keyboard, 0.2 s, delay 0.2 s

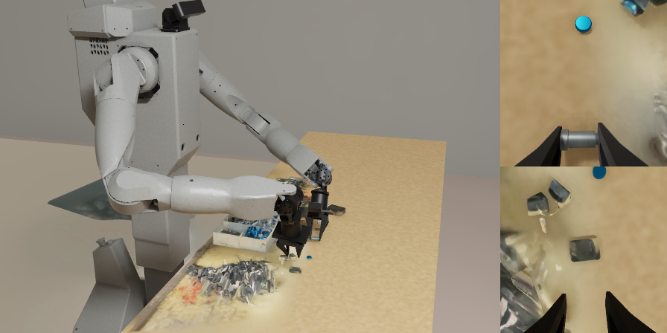R 129 791 1420, 10 95 30, 93 1 -36, 32. L 220 850 1637, -14 85 -51, -97 0 26, 29. Camera 874, 0 34 94, 100 0 0

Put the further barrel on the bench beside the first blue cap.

L> a2 f2 x8
